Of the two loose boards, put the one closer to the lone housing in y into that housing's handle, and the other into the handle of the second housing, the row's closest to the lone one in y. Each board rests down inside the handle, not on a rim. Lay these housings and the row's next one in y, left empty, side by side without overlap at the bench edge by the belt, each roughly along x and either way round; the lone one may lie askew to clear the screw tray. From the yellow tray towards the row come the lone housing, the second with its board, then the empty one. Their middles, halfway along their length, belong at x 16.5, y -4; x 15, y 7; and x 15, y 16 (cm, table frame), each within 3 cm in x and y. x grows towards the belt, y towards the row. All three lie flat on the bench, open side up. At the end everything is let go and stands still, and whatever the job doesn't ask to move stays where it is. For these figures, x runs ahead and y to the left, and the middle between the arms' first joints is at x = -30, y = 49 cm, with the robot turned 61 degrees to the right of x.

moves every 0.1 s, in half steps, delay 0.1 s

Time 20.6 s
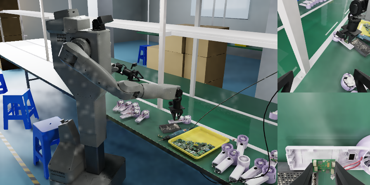C520 R569713679501600500596499529031e476639627 L506654745588535467466497406089e353653784

R496510501
R496506501
R496504501
R496504501
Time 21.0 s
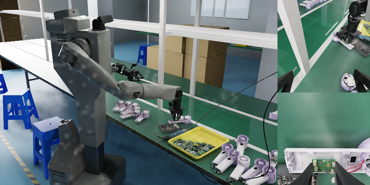C520 R569714679501600500596499529031e476639627 L506654745588535467466497406089e353653784

R496504501
hold
hold
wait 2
R500496500500500500532
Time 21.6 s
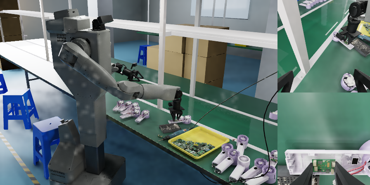C520 R569714679500600500596500529031e476639627 L506654745588535467466497406089e353653784

R500492500500500500532
R499476498500500500521
R500464500
R490454497498490501500
